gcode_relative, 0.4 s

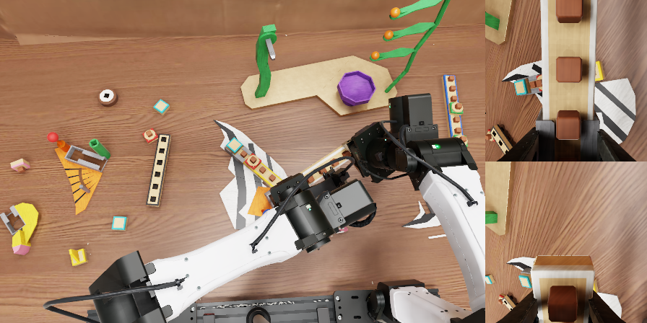R 316 -197 178, 42 27 -87, -75 -44 -50, 31. L 231 -61 186, 55 0 -84, -76 -43 -49, 38. Camera 44 46 888, 34 -2 -94, -6 -100 0

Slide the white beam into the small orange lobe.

T1 G91 G1 X-8.3 Y12.7 Z-0.4 A0.5 B0.6 C0.6 S0.0
T2 G91 G1 X3.4 Y-10.2 Z4.3 A-2.8 B-1.3 C-0.1 S0.0
